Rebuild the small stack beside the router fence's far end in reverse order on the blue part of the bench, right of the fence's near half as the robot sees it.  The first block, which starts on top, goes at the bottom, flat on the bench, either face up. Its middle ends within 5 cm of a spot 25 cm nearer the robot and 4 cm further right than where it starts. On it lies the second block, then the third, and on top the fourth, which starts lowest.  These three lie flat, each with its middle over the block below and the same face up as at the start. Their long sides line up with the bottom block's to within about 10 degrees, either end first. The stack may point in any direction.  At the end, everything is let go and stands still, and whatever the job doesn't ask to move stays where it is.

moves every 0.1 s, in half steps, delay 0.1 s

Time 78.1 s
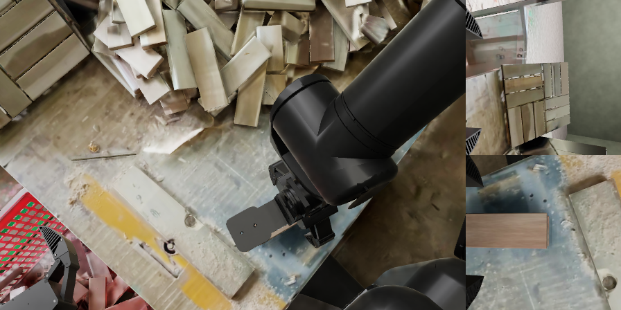C576 R526685269501600500450501587094e567560296 L417659256446525580583499556095e489691160

R498468499
R497468500
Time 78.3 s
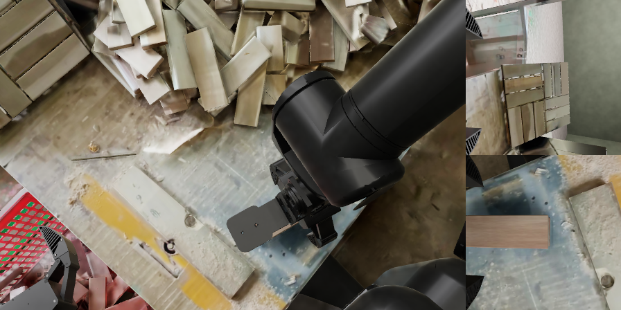C576 R526682269501600500450501587094e570558295 L417659256446525580583499556095e489691160

R497480500
R497492500
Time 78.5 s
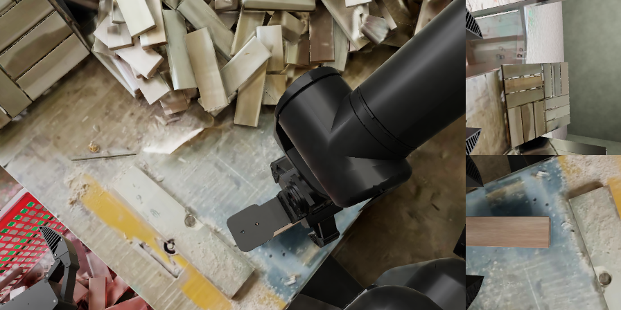C576 R526679270500600500450500587094e571557294 L417659256446525580583499556095e489691160

hold
hold
